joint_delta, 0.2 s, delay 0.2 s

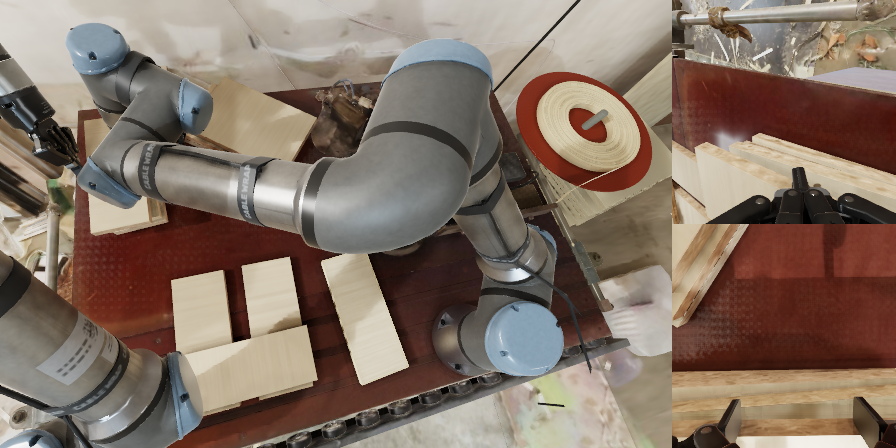R joints -33 -137 -66 -59 96 144, 529 252 70, -2 18 -98, -100 -6 1, 88. L joints -72 -123 -83 -101 88 -79, 525 384 89, -55 -21 -81, 82 6 -57, 0. Camera 88 0 747, 31 -18 -93, -23 -97 11

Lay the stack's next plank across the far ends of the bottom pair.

R523554406560484594500 L468518471508523538500
